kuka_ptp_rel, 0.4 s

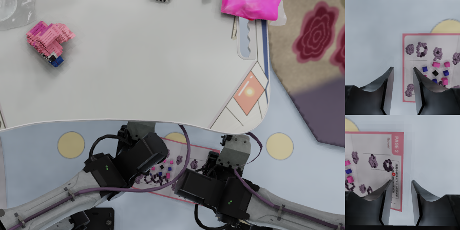R joints 69 56 27 -50 28 81, 102 -105 -227, 51 -1 -86, -23 -97 -12, 30. L joints -55 63 27 -25 -21 -35, 165 75 -229, 55 -14 -82, -24 -97 0, 30. Camera -9 -9 865, 24 0 -97, 1 -100 0

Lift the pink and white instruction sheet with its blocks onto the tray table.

R: PTP_REL {A1 0.52, A2 1.10, A3 -1.81, A4 2.60, A5 0.10, A6 0.59}
R: GRIP(29.8)
L: PTP_REL {A1 -0.24, A2 1.42, A3 -1.67, A4 2.98, A5 -0.11, A6 -0.22}
L: GRIP(29.6)
